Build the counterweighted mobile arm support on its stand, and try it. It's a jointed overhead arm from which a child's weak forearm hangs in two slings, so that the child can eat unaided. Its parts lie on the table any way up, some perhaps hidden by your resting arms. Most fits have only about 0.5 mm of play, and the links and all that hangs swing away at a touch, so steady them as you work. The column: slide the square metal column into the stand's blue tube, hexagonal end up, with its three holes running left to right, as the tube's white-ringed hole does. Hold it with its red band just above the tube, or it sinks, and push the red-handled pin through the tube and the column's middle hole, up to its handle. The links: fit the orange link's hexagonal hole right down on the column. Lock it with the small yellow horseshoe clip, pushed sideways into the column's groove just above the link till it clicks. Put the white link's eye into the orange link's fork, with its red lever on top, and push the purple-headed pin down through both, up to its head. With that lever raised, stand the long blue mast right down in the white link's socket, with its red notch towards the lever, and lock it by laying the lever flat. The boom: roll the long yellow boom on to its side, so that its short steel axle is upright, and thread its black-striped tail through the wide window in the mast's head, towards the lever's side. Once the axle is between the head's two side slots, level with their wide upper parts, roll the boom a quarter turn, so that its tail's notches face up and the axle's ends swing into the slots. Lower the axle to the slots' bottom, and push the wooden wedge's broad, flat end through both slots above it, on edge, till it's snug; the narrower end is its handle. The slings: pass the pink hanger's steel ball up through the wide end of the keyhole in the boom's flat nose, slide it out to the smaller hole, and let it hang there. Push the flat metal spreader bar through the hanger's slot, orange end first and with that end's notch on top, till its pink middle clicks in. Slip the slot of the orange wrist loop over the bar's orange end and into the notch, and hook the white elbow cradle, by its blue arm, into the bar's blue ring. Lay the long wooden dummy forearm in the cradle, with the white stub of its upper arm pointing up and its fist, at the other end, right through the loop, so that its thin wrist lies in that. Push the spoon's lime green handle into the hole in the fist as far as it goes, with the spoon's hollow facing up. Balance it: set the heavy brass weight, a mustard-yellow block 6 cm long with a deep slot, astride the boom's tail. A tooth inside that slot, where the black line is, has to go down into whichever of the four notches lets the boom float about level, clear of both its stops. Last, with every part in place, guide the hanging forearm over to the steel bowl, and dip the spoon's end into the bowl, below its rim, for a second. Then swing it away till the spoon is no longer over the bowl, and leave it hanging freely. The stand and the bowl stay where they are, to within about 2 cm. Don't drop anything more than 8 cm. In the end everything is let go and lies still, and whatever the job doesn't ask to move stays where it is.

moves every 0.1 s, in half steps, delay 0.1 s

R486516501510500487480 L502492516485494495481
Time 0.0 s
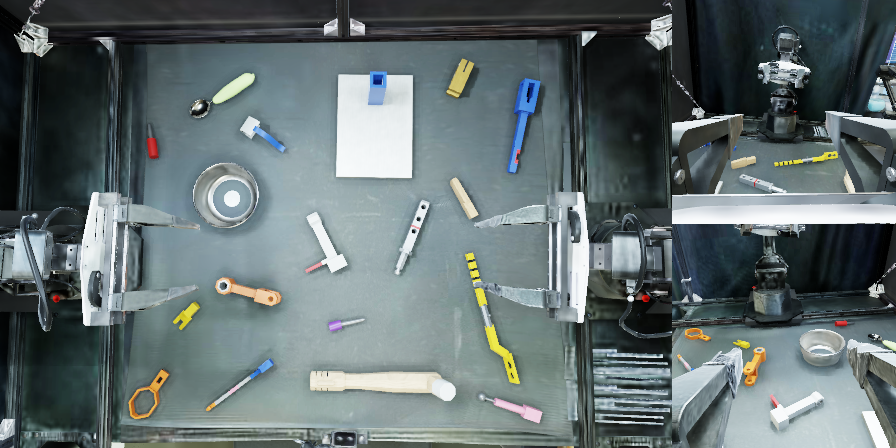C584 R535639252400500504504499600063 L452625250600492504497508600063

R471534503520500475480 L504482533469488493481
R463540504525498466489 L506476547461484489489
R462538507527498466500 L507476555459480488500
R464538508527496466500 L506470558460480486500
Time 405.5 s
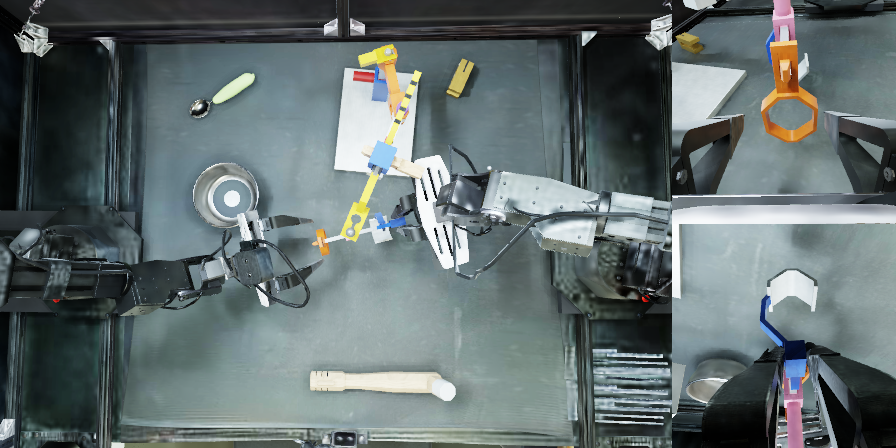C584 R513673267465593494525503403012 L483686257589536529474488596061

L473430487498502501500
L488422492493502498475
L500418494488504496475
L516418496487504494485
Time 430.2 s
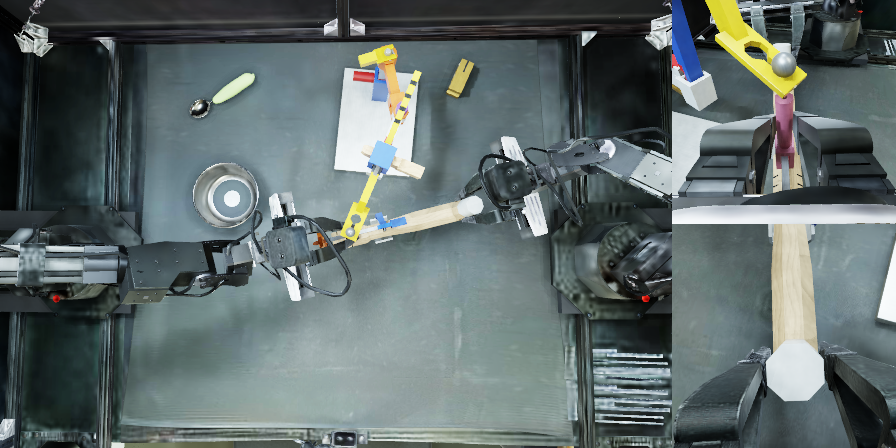C584 R544684271431569478475506597028 L500667260591535523477498597009

hold
hold
hold
hold
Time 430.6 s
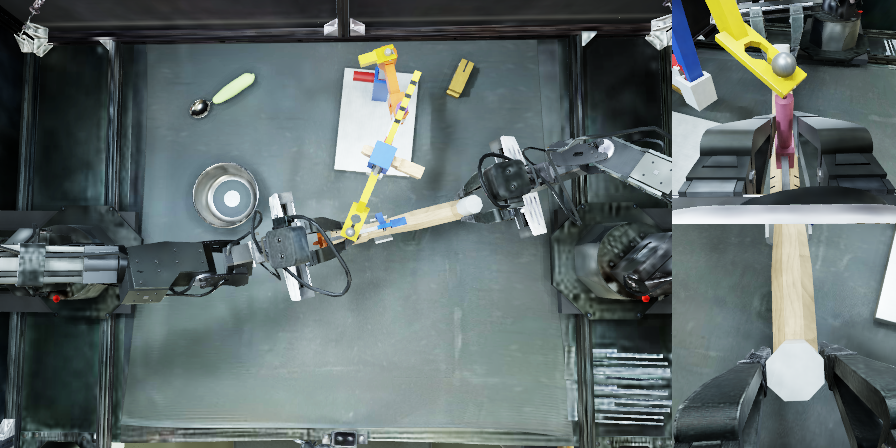C584 R543684272431569478476506597028 L500667260591535523477498597009

R488500496
R474500493
R463500489
R460498486
R460498486
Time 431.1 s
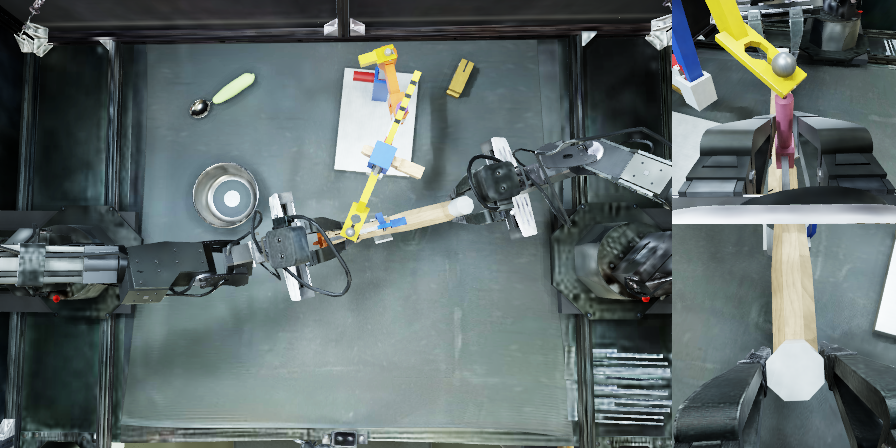C584 R539684271430569479476505597028 L500667260591535523477498597009

R460498486
R461498488
R459498488
R459498488
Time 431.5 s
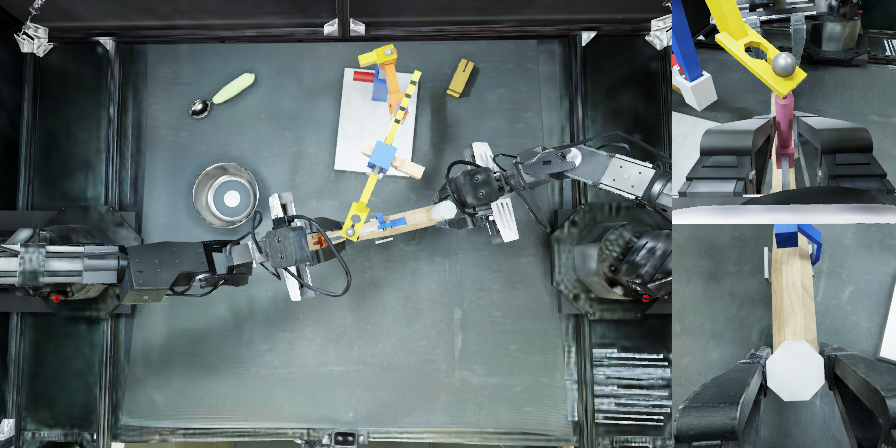C584 R532684269431569479476505597028 L500667260591535523477498597009

R461498488
R472498490
R477500490
R477500492
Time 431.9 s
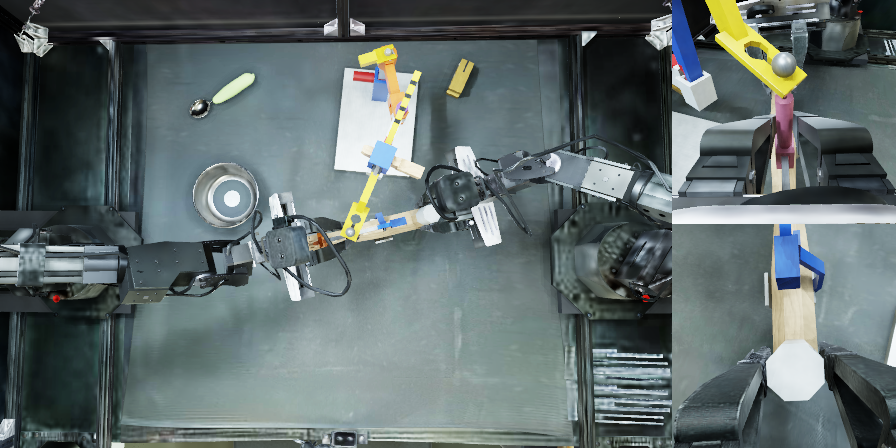C584 R527684268431569479475505597028 L500667260591535523477498597009

R477500492499500503490
R484500493
R489504494
R489506494
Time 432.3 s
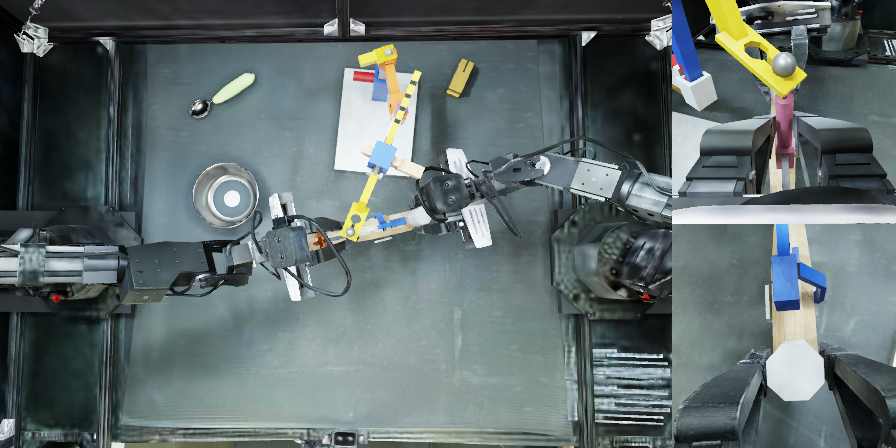C584 R524685267430568479476506597028 L500667260591535523477498597009

R488508492
R491506493
R494504496
R497504497
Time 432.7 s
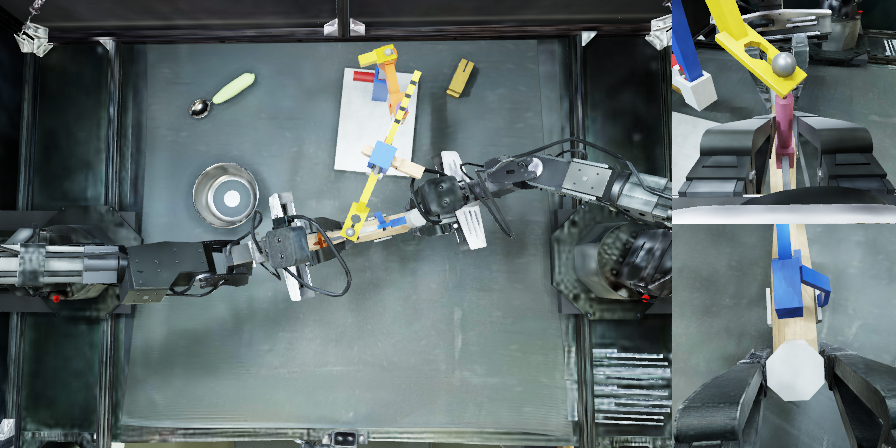C584 R522687267430568479476506597028 L500667260591535523477498597009

R499502496
R498502494
R500500496
R500500496
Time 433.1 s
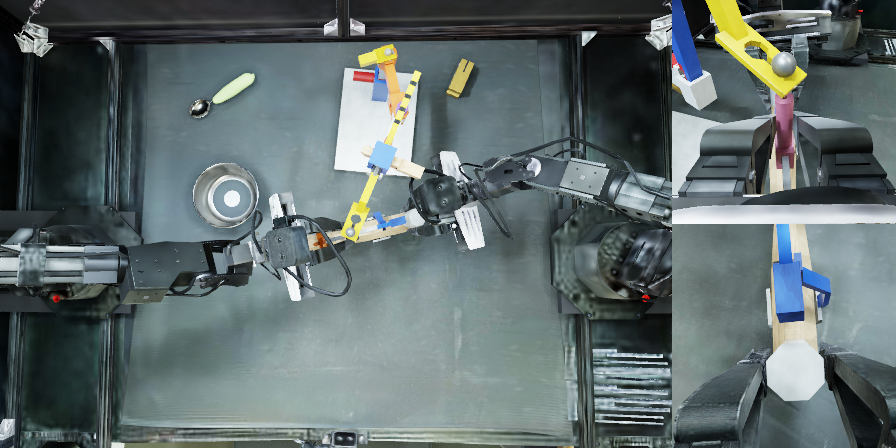C584 R522687267430568478476506597028 L500667260591535523477498597009

hold
R500500496
hold
R502500495
R500500496
R502500495
R500500496
R502500495
R500500496
R502500495
R502500495
R501500497 L500498500500500500526
R500500500500500500490 L500498500500500500526
L496500500501500502520
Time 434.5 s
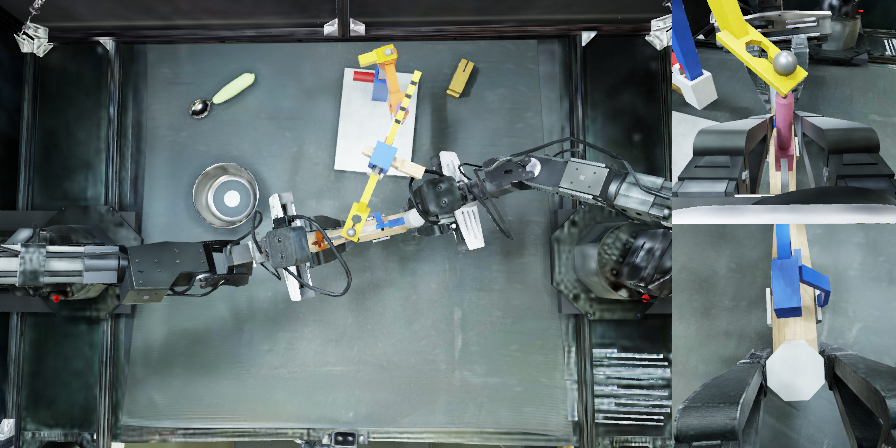C584 R522687267430568479476506597028 L500667260591535523477498597023

L493498498
L478488494
L462484491
L444484494501498502500
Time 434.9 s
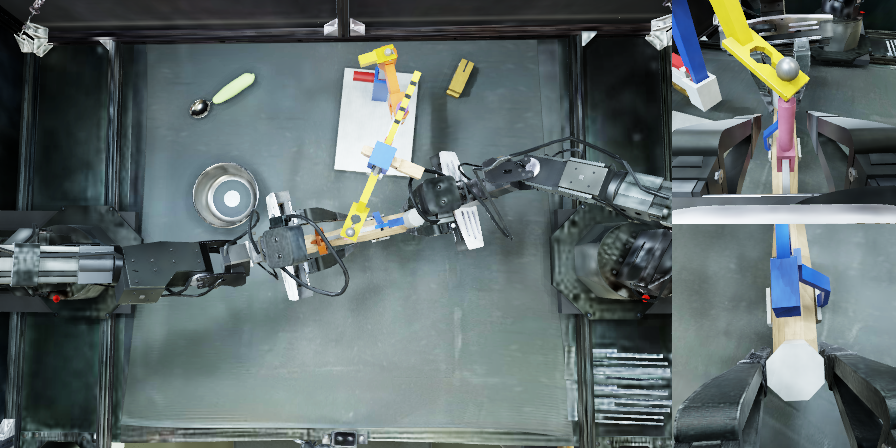C584 R522687267430568479477507597028 L498665260591535524476497597034

L434488501503496503500
L433496522510488509500
L435506543513482512500
L439516557514478518500
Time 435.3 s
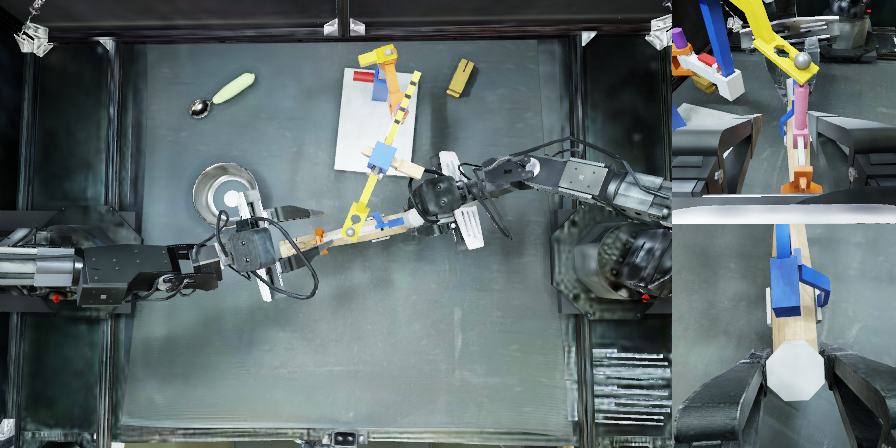C584 R522687267430568479477506597028 L488662262589535529472491596034

L439522563513476521500
L456520547507482517500
L457524549505480517513
L449528557508480525513
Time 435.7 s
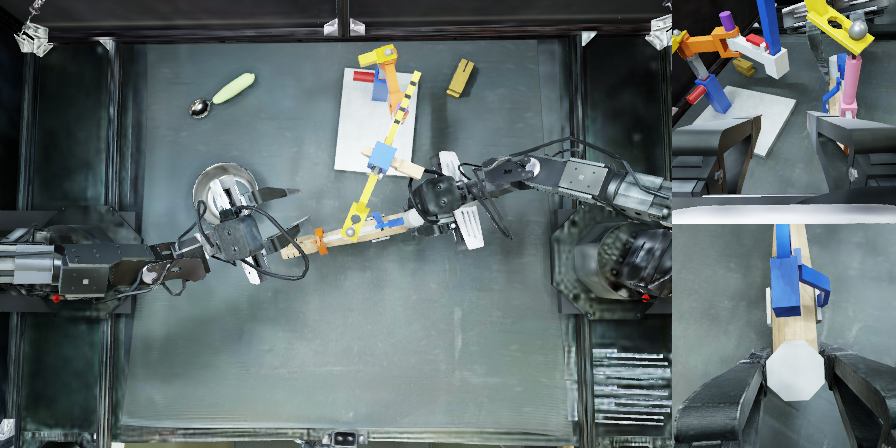C584 R522687267430568479476506597028 L481664271581540542463480591036

L442530566507476529507
L438534567504474533500
L438536566499474535500
L440534565496476534500
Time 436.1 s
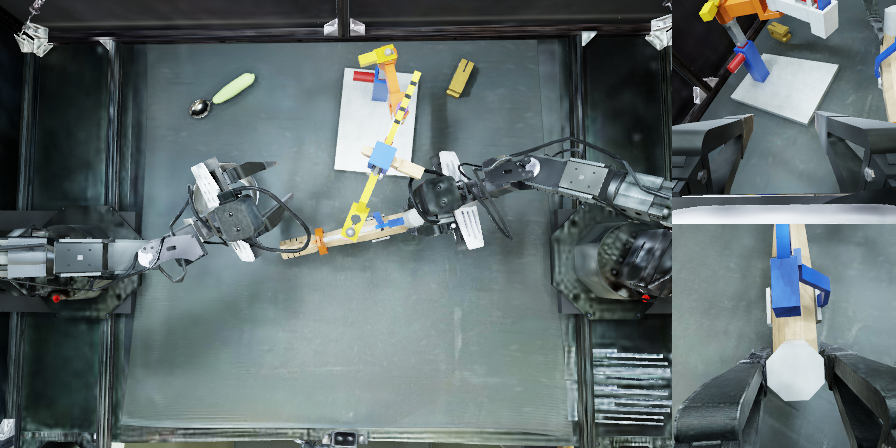C584 R522687267430568479476506597028 L472669281567551554457466584046

L446530564489476532500
L448530564487476531500
L469520540488484520500
L468526539486484519500
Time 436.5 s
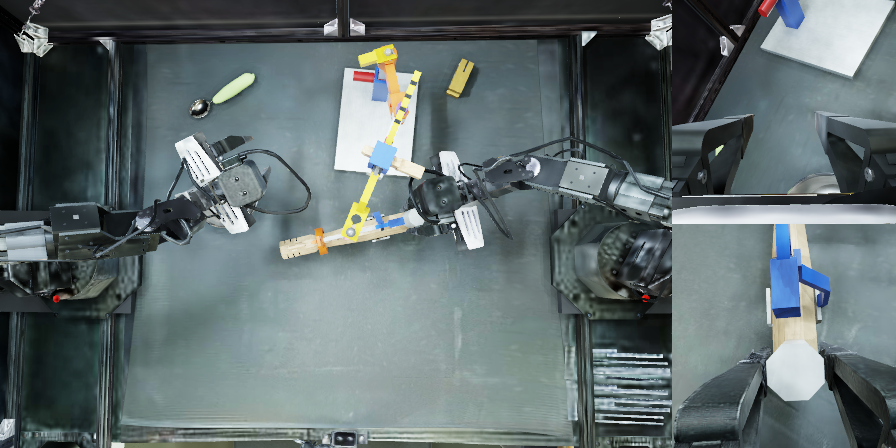C584 R522687267430568479476506597028 L462674293547565560455459579046

L464530544482484524500
L471526540486486519500
L469526542480484514500
L466532546475486518500
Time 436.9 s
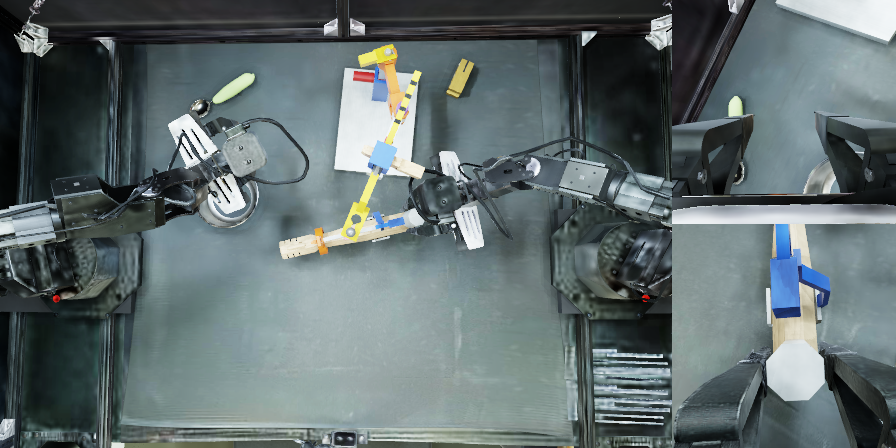C584 R522687267430568479476506597028 L456679299533575557455459579046

L471526541479486513500
L470528544476486510500
L466532546471486509500
L470526544477486507500
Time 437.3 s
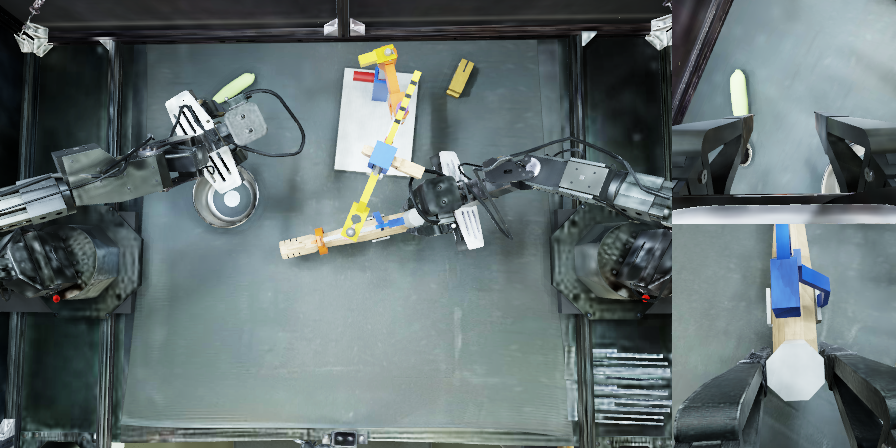C584 R522687267430568479476506597028 L450684306521585548454465582046

L469528547475484501500
L469532547470488501500
L469528547473486498500
L472526543476486494500
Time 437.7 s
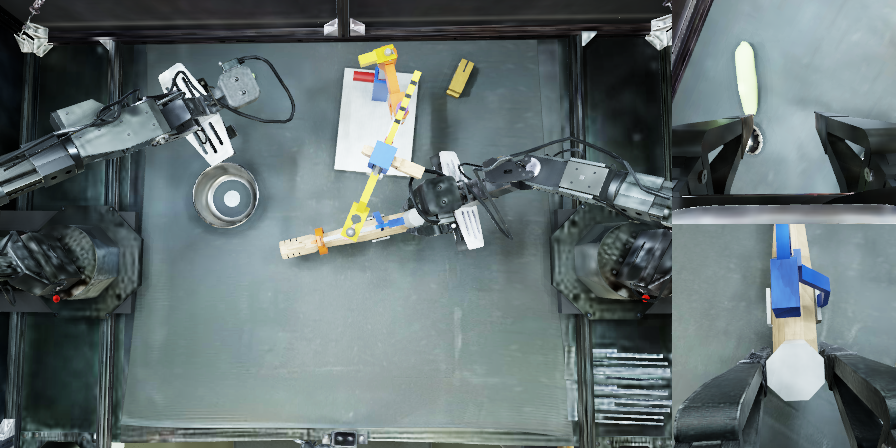C584 R522687267430568479476506597028 L443689314514593534450477584046

L481522538482490492500
L484520534484490491500
L485516532486490493500
L488514529489492494500
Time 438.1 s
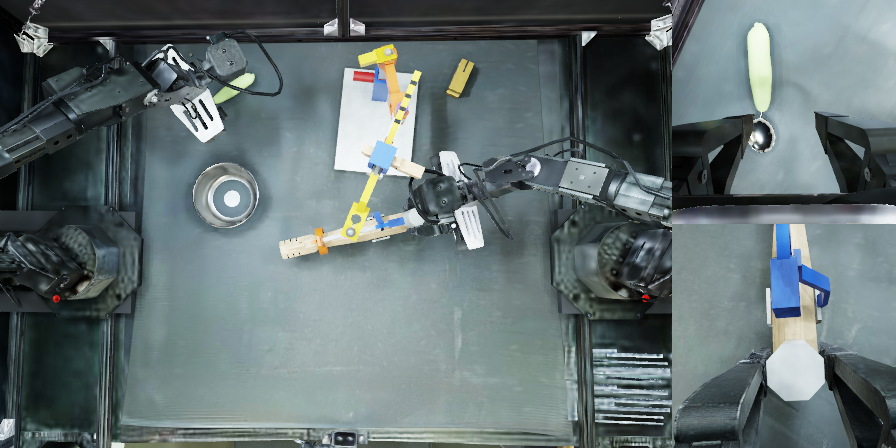C584 R522687267430568479476506597028 L439693319514596523446488583046

L495506521494494496500
L497504519496494495500
L496506517496496495500
L494506522497496493500
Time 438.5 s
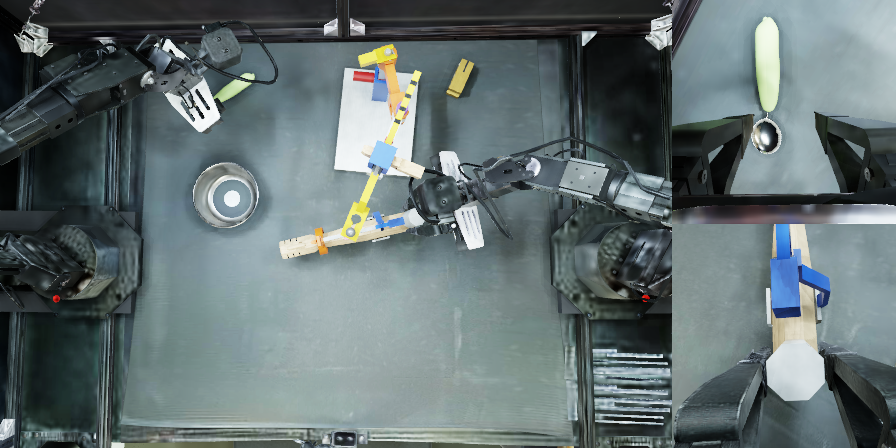C584 R522687267430568479476506597028 L437695322515597518444493583046

L492506523498496494500
L492506523498494494500
L497502519498494494500
L500502515
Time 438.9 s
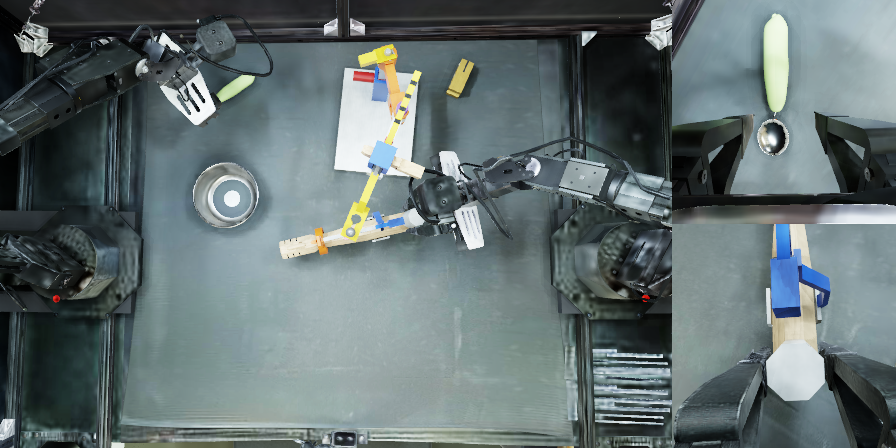C584 R522687267430568479476506597028 L436696324517597515443497582046

L501500513
L500498511
L500498511
L500498511
